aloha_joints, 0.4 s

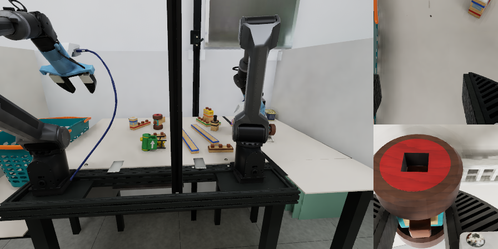R joints -16 88 -44 -38 49 -66, 234 -468 60, 1 -49 -87, 97 -20 13, 31. L joints 3 41 -49 -9 61 12, 218 272 235, 66 -7 -75, -9 -100 1, 59. Camera -494 -54 318, 95 -8 -31, -9 -100 0
[0.057, 0.719, -0.847, -0.161, 1.061, 0.203, 0.62, -0.275, 1.536, -0.775, -0.667, 0.847, -1.160, 0.33]

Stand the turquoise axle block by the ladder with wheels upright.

[0.057, 0.719, -0.847, -0.161, 1.061, 0.203, 0.63, -0.323, 1.590, -0.804, -0.686, 0.869, -1.158, 0.00]
